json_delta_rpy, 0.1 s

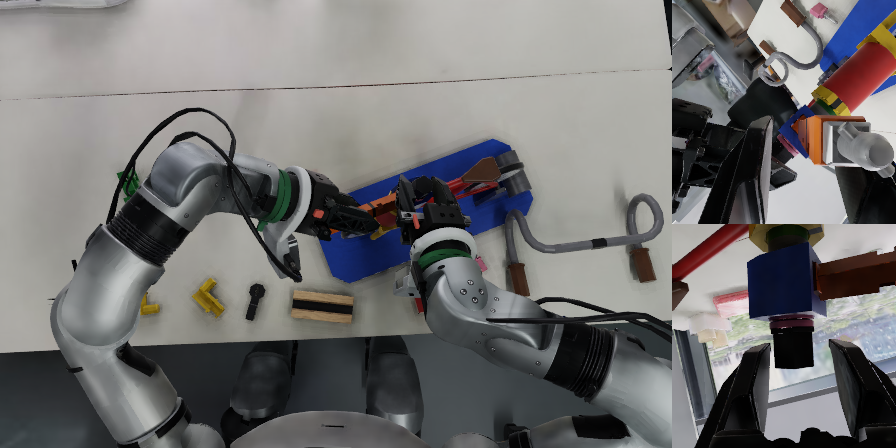R 317 -90 238, 81 15 -57, -2 97 23, 32. L 280 -29 223, -8 -80 -59, 57 45 -69, 28. Camera 176 -7 862, 15 2 -99, 3 -100 -1

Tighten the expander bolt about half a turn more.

{"left": {"position": {"x": -0.6, "y": -0.2, "z": 0.2}}}
